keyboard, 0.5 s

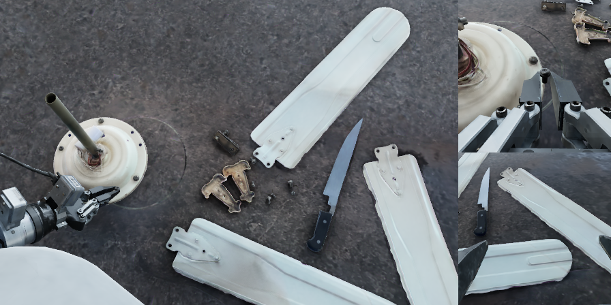R 256 964 31, 36 60 72, 89 3 -46, 101. L -223 1077 323, 66 56 50, 67 -14 -73, 10. Camera 1172, 0 94 35, 100 0 0

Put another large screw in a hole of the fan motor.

L> a38 s3 i6 x10
